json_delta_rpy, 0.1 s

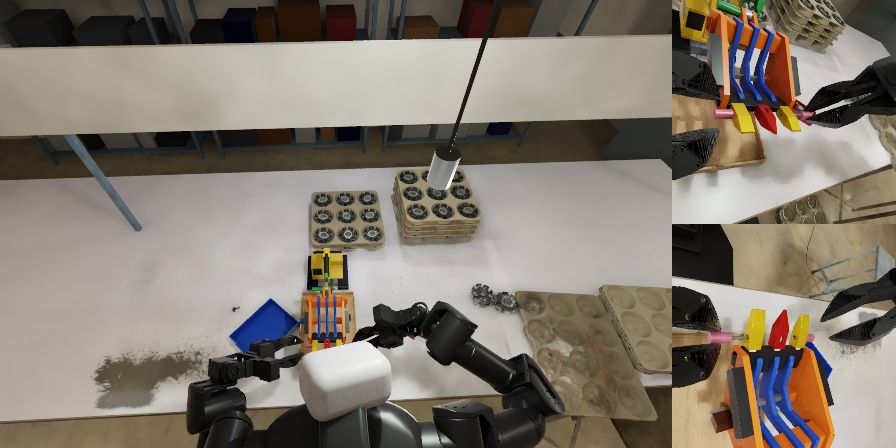R 308 -62 230, 2 70 -71, 100 -3 1, 11. L 295 110 250, 37 -70 -61, -85 0 -52, 28. Camera -57 16 1258, 64 -3 -77, -5 -100 0

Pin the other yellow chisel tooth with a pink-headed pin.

{"right": {"position": {"x": 0.3, "y": 1.8, "z": 0.0}, "grip": 0.00}}
